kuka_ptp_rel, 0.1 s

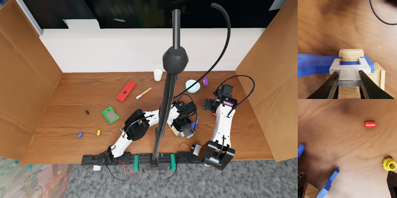R joints -23 68 69 -66 0 0, 243 -363 220, 38 -17 -91, -42 -91 0, 84. L joints -66 123 105 -59 18 87, 153 -196 107, -18 -32 -93, -46 86 -21, 19. Camera -184 42 995, 55 -2 -84, -2 -100 1

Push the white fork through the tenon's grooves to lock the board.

L: PTP_REL {A1 -0.11, A2 0.09, A3 0.58, A4 -0.78, A5 -0.20, A6 0.00}
L: GRIP(5.4)
